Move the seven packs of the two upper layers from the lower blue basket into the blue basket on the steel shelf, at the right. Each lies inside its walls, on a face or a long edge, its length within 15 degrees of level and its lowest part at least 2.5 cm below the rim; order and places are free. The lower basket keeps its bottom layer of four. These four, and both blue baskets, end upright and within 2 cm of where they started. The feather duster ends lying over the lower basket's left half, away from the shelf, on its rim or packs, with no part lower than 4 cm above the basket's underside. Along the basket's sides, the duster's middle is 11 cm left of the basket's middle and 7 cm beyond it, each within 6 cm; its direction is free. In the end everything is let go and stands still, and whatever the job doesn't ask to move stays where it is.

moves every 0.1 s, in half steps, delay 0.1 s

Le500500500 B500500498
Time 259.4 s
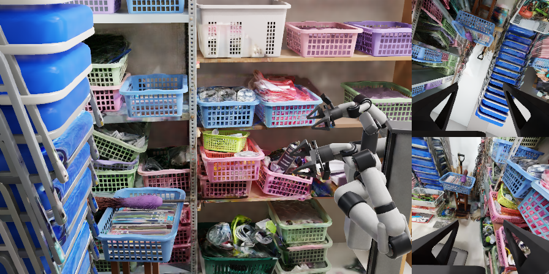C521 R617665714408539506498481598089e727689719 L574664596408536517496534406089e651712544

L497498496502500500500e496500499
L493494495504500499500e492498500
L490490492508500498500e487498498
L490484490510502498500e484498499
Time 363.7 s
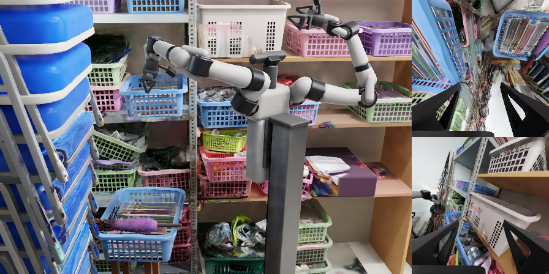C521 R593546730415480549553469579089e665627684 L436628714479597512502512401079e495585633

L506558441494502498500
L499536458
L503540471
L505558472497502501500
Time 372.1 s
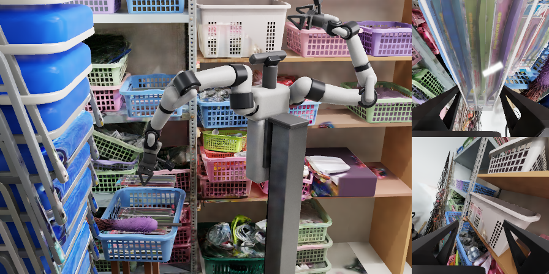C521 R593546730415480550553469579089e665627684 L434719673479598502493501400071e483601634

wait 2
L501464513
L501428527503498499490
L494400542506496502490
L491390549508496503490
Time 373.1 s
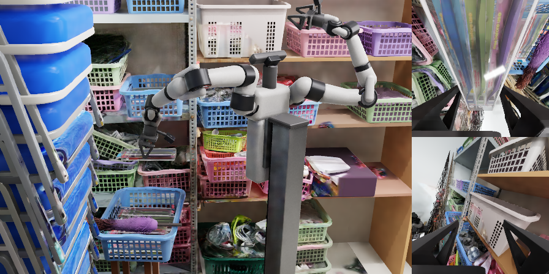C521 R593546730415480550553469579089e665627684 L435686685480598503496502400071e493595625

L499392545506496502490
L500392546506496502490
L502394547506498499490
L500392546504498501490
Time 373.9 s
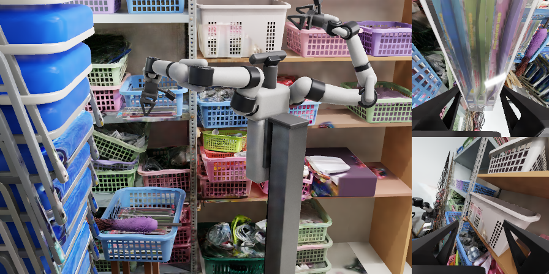C521 R593546730415480550553469579089e665627684 L436644702480598507500507400071e494591626

L499406569504496501490
L500418582
L503450589
L502476583
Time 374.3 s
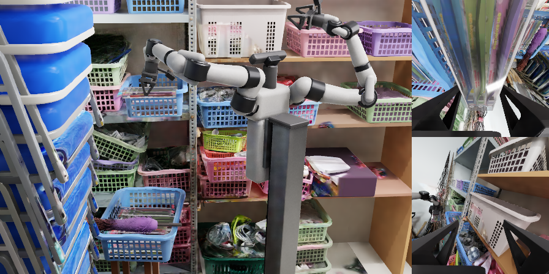C521 R593546730415480549553469579089e665627684 L435626716478597509502509400071e490587634

L499490577
L499494548
L501496552
L498500564
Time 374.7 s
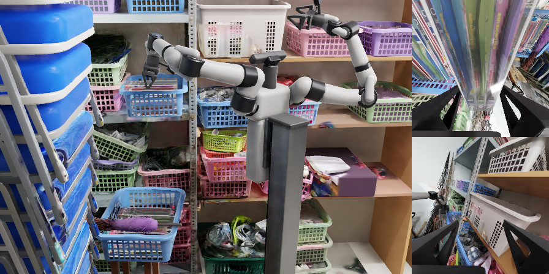C521 R593546730415480550553469579089e665627684 L435625727478597508502509400071e486586645

L499500581
L504506555
L500506553498500499490e498492554
L495502562e498492568
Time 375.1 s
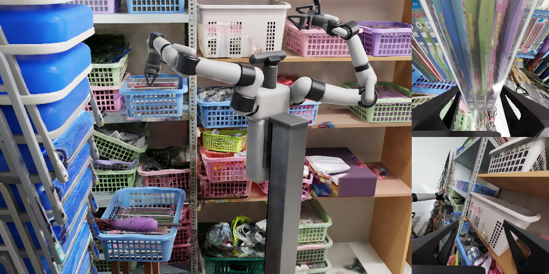C521 R593546730415480550553469579089e665627684 L434626739479598507502508400071e483585655

L502496580498500499490
L511494563
L505526547497500498490
L494550542494498498490
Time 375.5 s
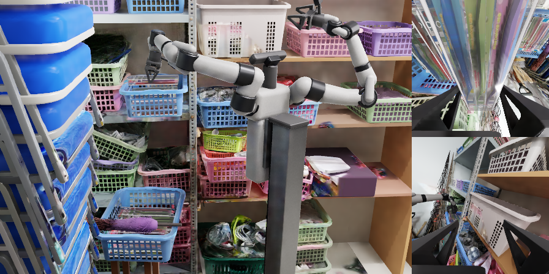C521 R593546730415480550553469579089e665627684 L436626751479598506501507400071e483585666

L494542530e501504542
L506540521497500498490e507498526
L506536513497500501490
L502542511497500501490
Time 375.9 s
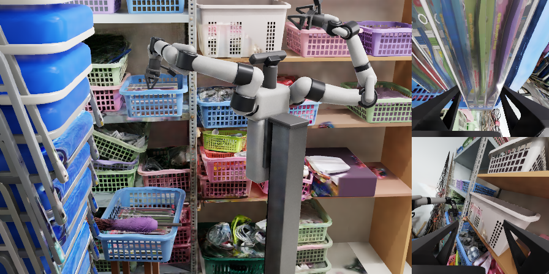C521 R593546730415480550553469579089e665627684 L434636753479598500503501400071e482587671

L503552509497500498490
L503558509495502497490
L504558508494500498490
L503534507498500499514
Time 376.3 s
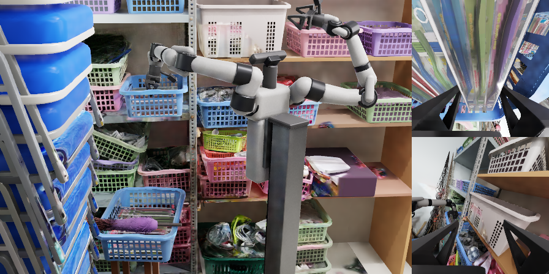C521 R593546730415480550553469579089e665627684 L434646753480598495503496400071e481588673

L503512509503502499509
L501506506503500499507e506496509
L502506504e506496509
L500506500
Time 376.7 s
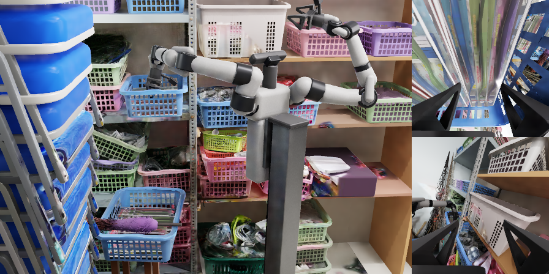C521 R593546730415480550553469579089e665627684 L435646755478598497502497400078e481588673

L502506501
L500480500501500498500
L500450500506500499500
L499416502512498501500
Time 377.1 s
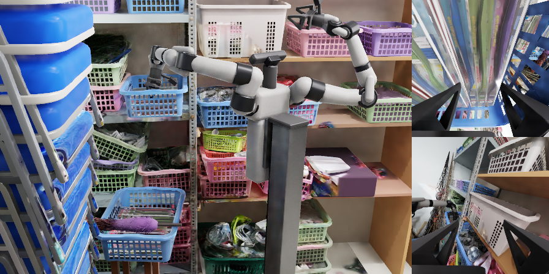C521 R593546730415480550553469579089e665627684 L435644754480598497501497400078e482587673

L499396504516498501500
L497406501513500502500
L498430499509500501500
L500464500
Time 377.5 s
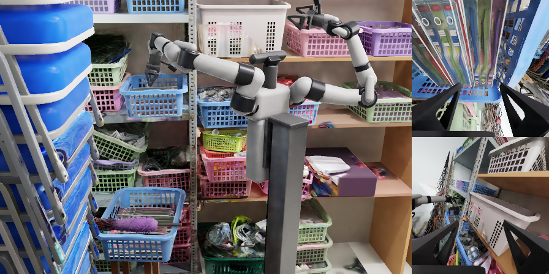C521 R593546730415480550553469579089e665627684 L435627755479598505501506400078e484584672

L500486500e512488503
L502494501e512490503
L501490506
L507490512
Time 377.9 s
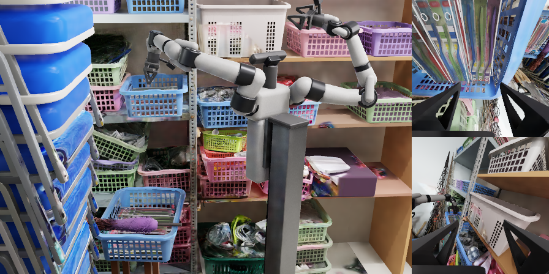C521 R593546730415480550553469579089e665627684 L434627753479598504503504400078e485583672

L506492509
L503492507
L501496503
hold
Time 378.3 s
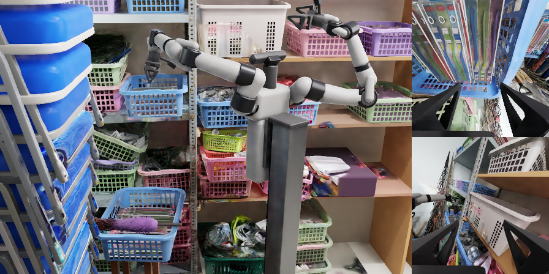C521 R593546730415480550553469579089e665627684 L434625754479598505502506400078e486583671

hold
hold
L501500469
L502500439502500501500
L498494438
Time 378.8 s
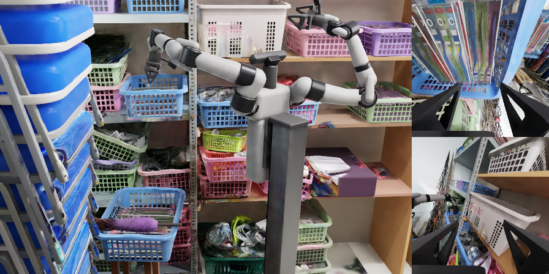C521 R593546730415480550553469579089e665627684 L436626750479598506501506400078e486582668

L493490435
L502496432503500499500
L507500425
L498496446
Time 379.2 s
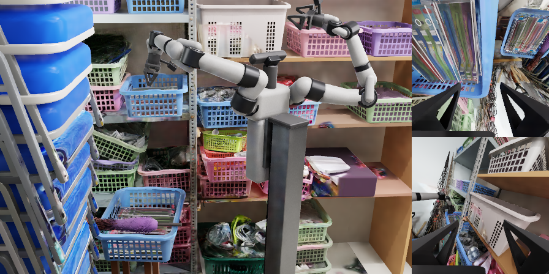C521 R593546730415480550553469579089e665627684 L435626737479598507502507400078e489581656

L499496447e521494458
L505502438e526496450
L505498428503500502500
L500492450
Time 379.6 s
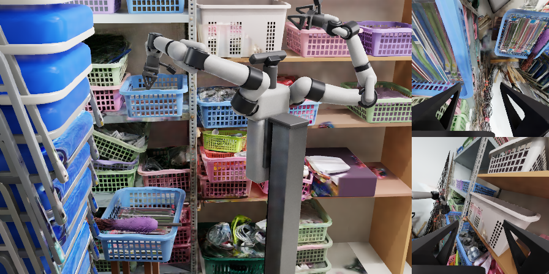C521 R593546730415480550553469579089e665627684 L436626725479597508502509400078e492581646

L498510448
L501526441
L500530428
L496514449
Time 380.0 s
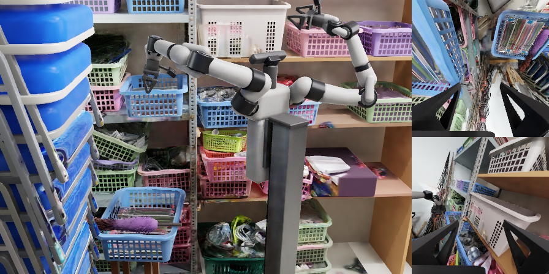C521 R593546730415480549553469579089e665627684 L436629714479597508503509400078e495583637

L496526459500502500496
L498546460
L497560447
L495538461
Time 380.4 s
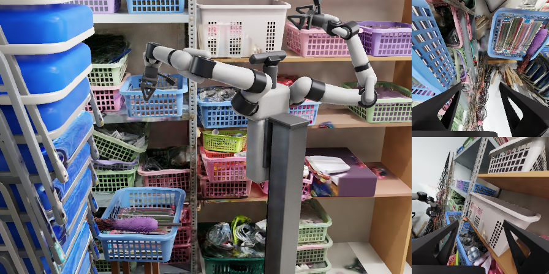C521 R593546730415480549553469579089e665627684 L435637705480598508502509400075e497586631

L497538472500502500495
L497552472499504502495
L497568464
L496546471
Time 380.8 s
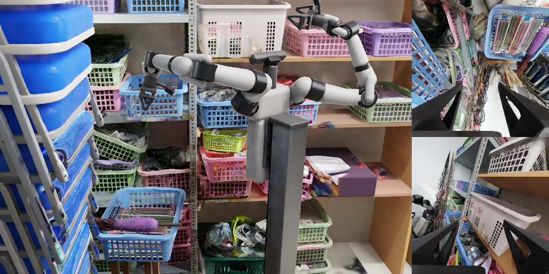C521 R593546730415480549553469579089e665627684 L434646699479597509501509400070e498589627

L498546474497502498500
L498560470
L498576460496502499500
L500554468
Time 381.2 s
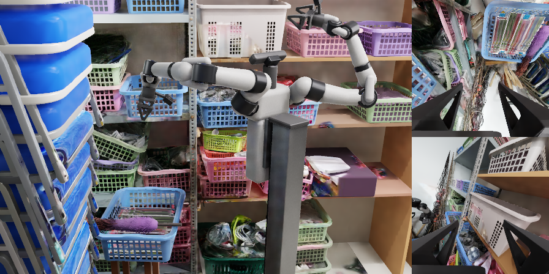C521 R593546730415480549553469579089e665627684 L433657694479597508500508400070e498591625

L500546476497502498492
L496556473498502499492
L497572462
L500552468497500498500
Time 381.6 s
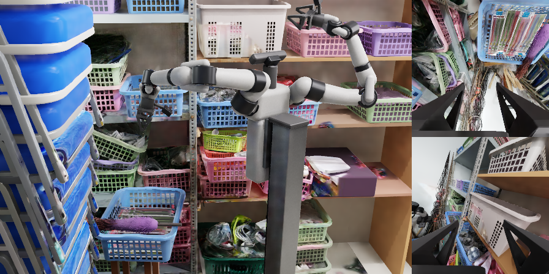C521 R593546730415480549553469579089e665627684 L432667688479598507499507400062e498592624

L498546474
L496558471497502501500
L498574460
L501552469
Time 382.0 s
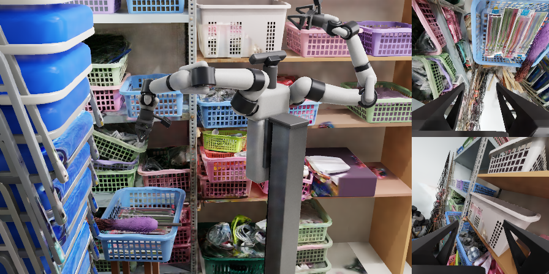C521 R593546730415480549553469579089e665627684 L431678683480598506497506400062e497593624

L496546473497500501492
L492556468497502501492
L498572460494502498495
L498552467e486510500
